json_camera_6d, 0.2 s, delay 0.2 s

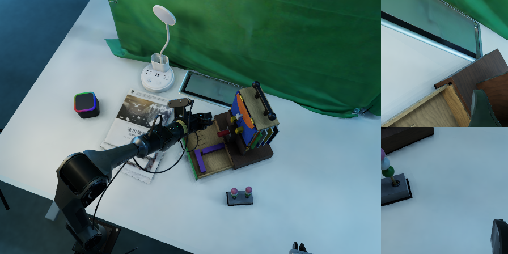R 292 329 793, 21 -45 87, 97 23 -11, 12. L 48 -37 992, 60 -31 74, 77 -2 -64, 29. Camera 1020, 0 -42 -91
{"right": {"position": [0.292, 0.329, 0.793], "rotation": [0.152, -0.862, -0.483, 0.966, 0.232, -0.110], "gripper": 0.012}, "left": {"position": [0.048, -0.037, 0.992], "rotation": [-0.212, -0.949, -0.231, 0.771, -0.017, -0.636], "gripper": 0.029}}

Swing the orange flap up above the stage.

{"right": {"position": [0.292, 0.329, 0.793], "rotation": [0.152, -0.862, -0.483, 0.966, 0.232, -0.110], "gripper": 0.011}, "left": {"position": [0.064, -0.055, 0.961], "rotation": [-0.066, -0.850, -0.523, 0.696, 0.336, -0.635], "gripper": 0.028}}
